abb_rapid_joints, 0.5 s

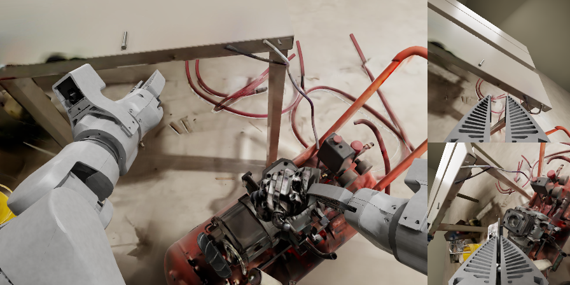R joints -20 -23 -32 -93 120 -35 -55, 616 74 766, 45 58 -68, -14 -71 -69, 4. L joints 13 -25 -39 -109 27 70 -19, 738 391 860, 87 11 -49, 37 -80 48, 30. Camera 363 142 1353, 47 19 -86, 21 -97 -10
T_ROB_R: MoveAbsJ [-19.6,-22.9,-32.2,-92.6,119.7,-34.7,-55.2], vmax, fine, tool0;
T_ROB_R: g_MoveTo 3.7;
T_ROB_L: MoveAbsJ [13.2,-24.8,-39.0,-109.2,27.4,70.0,-19.4], vmax, fine, tool0;
T_ROB_L: g_MoveTo 29.8;

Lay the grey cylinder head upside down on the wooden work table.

T_ROB_R: MoveAbsJ [12.2,-18.9,-51.5,-67.8,127.5,-60.7,-58.1], vmax, fine, tool0;
T_ROB_R: g_MoveTo 0.0;
T_ROB_L: MoveAbsJ [28.1,-25.4,-37.5,-123.7,-27.8,75.8,19.7], vmax, fine, tool0;
T_ROB_L: g_MoveTo 30.0;
